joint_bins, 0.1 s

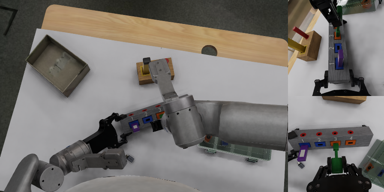R joints 72 28 -106 -112 135 22 -66, 289 -13 103, 16 10 -98, 48 -88 -1, 24. L joints 40 11 3 -106 41 -19 -28, 266 99 42, 65 -58 -50, -76 -42 -50, 44. Camera 134 17 944, 24 4 -97, 18 -98 0

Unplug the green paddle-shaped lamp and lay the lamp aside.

129 129 128 125 129 127 126 0 128 128 128 128 128 128 128 0
